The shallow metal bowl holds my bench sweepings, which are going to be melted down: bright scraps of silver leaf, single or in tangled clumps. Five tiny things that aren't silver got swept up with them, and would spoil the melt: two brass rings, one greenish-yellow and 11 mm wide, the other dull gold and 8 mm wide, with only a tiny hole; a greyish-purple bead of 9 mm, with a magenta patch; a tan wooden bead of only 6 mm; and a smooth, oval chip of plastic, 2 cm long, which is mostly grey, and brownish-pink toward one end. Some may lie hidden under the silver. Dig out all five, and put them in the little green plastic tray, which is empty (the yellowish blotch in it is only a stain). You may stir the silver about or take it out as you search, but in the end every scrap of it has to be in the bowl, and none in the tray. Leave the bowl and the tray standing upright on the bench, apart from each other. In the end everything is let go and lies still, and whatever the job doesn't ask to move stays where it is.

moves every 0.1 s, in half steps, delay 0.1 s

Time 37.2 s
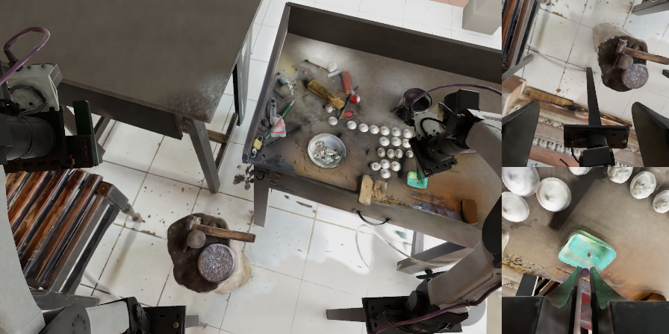C567 R608701332497599516595498530007 L420631311498587549600499507087

hold
hold
hold
R498508500496498501500
R493516502494496501500
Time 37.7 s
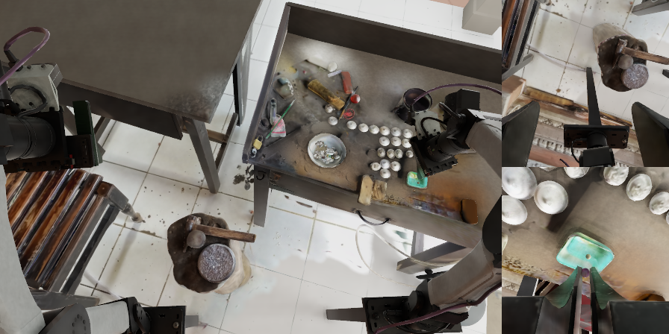C567 R609701333497599517595498530007 L420631311498587549600499507087

R491524504491496502500
R490524508491496502500
R492516508494496501500
R492510508
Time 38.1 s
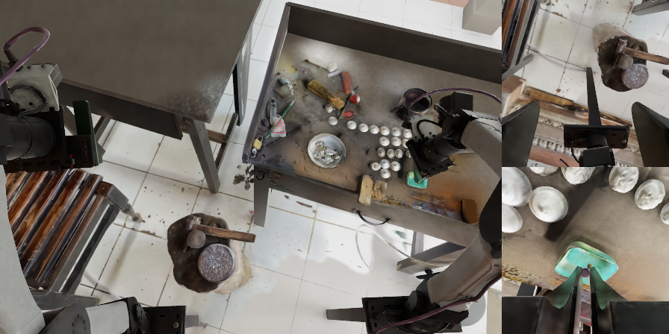C567 R609706333496599511595500530007 L420631311498587549600499507087

R492502506498496500514
R492498506500496500511
R492496506500496500506
R493496504
